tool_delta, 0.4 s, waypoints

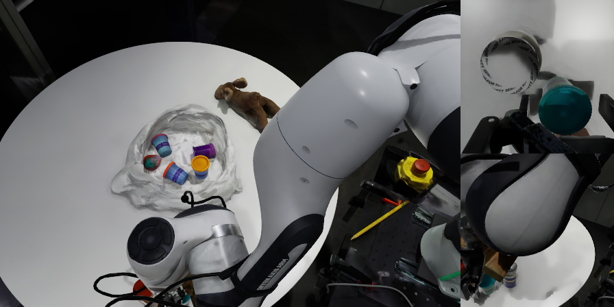R -109 827 168, 2 100 -1, -18 -1 -98, 77. Camera 866, 0 84 55, 100 0 0

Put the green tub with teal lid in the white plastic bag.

R498498502501499500485
